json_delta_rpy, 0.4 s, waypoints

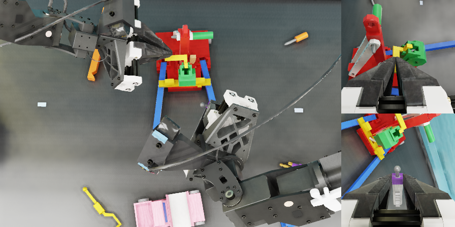R 33 -61 173, 80 11 -59, 59 -38 71, 13. L 144 15 144, 6 -87 -50, -100 -8 1, 0. Camera -149 -10 780, 27 2 -96, 3 -100 -1

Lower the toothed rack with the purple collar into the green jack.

{"right": {"position": {"x": 7.5, "y": 18.0, "z": 21.5}, "rotation": {"roll": 17.4, "pitch": -7.6, "yaw": -9.9}, "grip": 0.00}, "left": {"position": {"x": -0.9, "y": 0.5, "z": 2.0}, "rotation": {"roll": -0.3, "pitch": -0.2, "yaw": 0.0}}}
